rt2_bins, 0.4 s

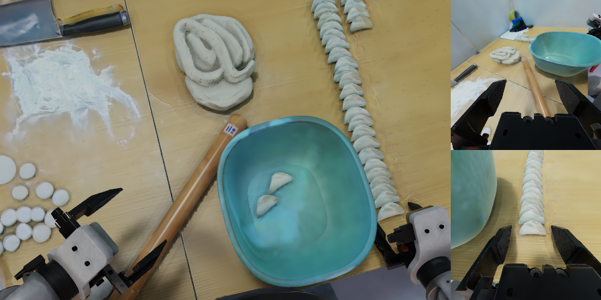R 125 -260 19, 79 3 -61, 3 -100 0, 63. L 199 96 141, 45 -78 -44, -89 -45 -11, 82. Camera 114 5 723, 24 -6 -97, -26 -97 0

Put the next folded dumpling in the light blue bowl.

0 130 128 124 128 128 129 131 128 128 128 128 128 128 0
